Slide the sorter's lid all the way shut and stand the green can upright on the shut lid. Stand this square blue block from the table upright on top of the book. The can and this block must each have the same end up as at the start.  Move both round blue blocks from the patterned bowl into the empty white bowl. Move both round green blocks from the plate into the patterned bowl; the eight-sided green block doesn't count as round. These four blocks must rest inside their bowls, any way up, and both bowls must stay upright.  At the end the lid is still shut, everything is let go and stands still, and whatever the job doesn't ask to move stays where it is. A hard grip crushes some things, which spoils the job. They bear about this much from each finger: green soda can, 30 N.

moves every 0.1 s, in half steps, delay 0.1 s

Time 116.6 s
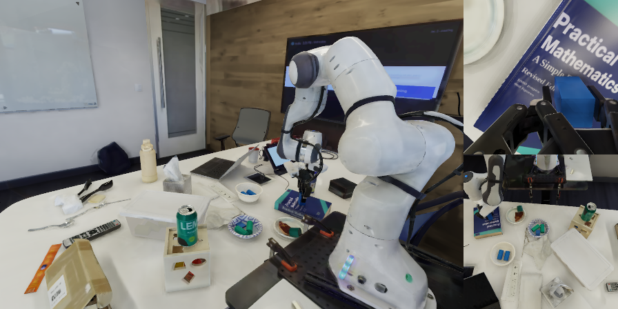C520 R593645499500600499497501600042e569490432

R504492504
R504492504
R504494502
R502494502
R500476500
R500456500
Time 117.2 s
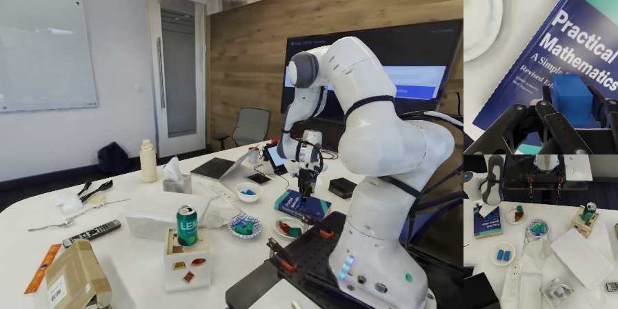C520 R594644500501600500497500600042e568489431

R500430498
R498410490
R497398480
R495394476
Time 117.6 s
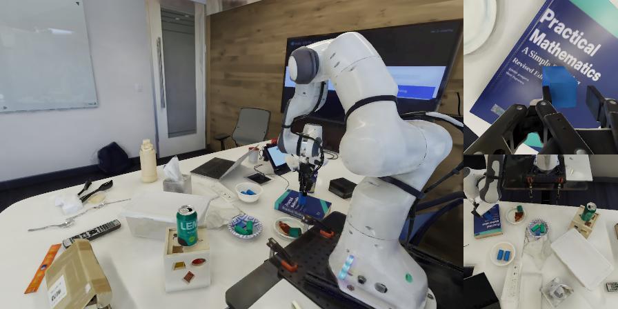C520 R594636503502600502497498600042e567486428

R495394472
R497398470
R497410470496502502540
R497422470496502502540
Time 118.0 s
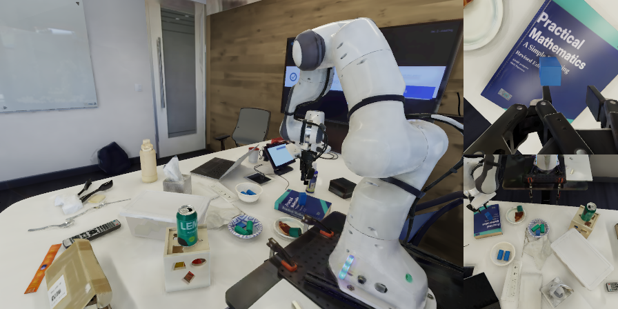C520 R594621504501600502497498600044e568477421

R499450472496502502540
R499474472494502500532
R499490474494502500522
R501500478494502498513
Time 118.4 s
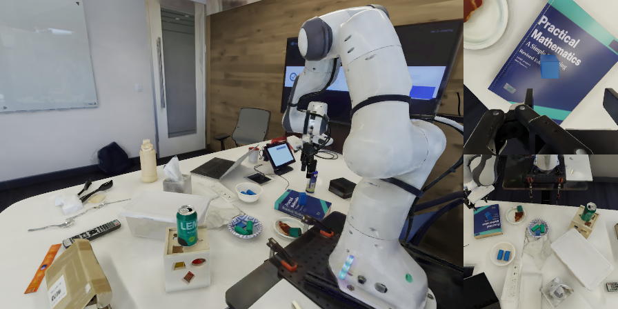C520 R594613503500600502497498600084e569471416

R501502480
R501500482
R501498486
R500496490
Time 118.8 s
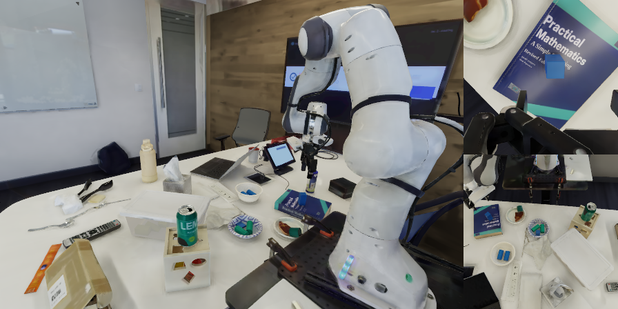C520 R594613501501600500498500600087e569471415

R500496494
R500496498
hold
hold
